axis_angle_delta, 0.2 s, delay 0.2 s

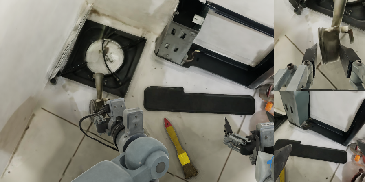R 311 -220 236, 82 9 -57, 12 -99 3, 101. L 365 149 81, 55 42 -72, 23 -91 -36, 32. Camera 107 50 1188, 27 -1 -96, -2 -100 0

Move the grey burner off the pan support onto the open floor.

left position: -4.9 -0.2 0.0; rotation: 0.38 -0.81 -0.44 0.3; gripper: 0.0
